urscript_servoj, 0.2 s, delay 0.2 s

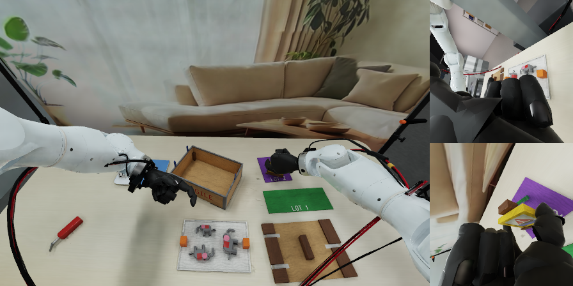R joints -41 -47 26 -55 -133 -10 -43, 613 -267 88, 58 -20 -79, -32 -95 1, 60, tips -24 -113 203, -19 -187 197, -20 -127 109, -5 -129 101, 11 -125 93. L joints -8 -65 65 -68 -99 -29 -63, 349 95 216, -74 -63 25, 1 -38 -93, 83, tips -55 82 191, -49 179 194, -33 122 110, -15 126 104, -3 128 97. Camera 82 -11 704, 72 1 -70, 0 -100 -1
servoj([-0.7162, -0.8192, 0.4515, -0.9675, -2.3181, -0.1713, -0.7553]) # right
rq_move(94) # right
set_thumb([-0.024, -0.113, 0.203]) # right
set_index([-0.019, -0.187, 0.197]) # right
set_middle([-0.020, -0.127, 0.109]) # right
set_ring([-0.005, -0.129, 0.101]) # right
set_little([0.011, -0.125, 0.093]) # right
servoj([-0.1342, -1.1398, 1.1416, -1.1808, -1.7310, -0.5003, -1.0939]) # left
rq_move(33) # left
set_thumb([-0.055, 0.082, 0.191]) # left
set_index([-0.049, 0.179, 0.194]) # left
set_middle([-0.033, 0.122, 0.110]) # left
set_ring([-0.015, 0.126, 0.104]) # left
set_little([-0.003, 0.128, 0.097]) # left

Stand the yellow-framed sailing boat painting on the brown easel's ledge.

servoj([-0.7167, -0.8184, 0.4503, -0.9698, -2.3199, -0.1706, -0.7551]) # right
rq_move(46) # right
set_thumb([-0.034, -0.105, 0.204]) # right
set_index([-0.029, -0.198, 0.198]) # right
set_little([0.011, -0.125, 0.092]) # right
rq_move(108) # left
set_thumb([-0.038, 0.100, 0.194]) # left
set_index([-0.036, 0.166, 0.191]) # left
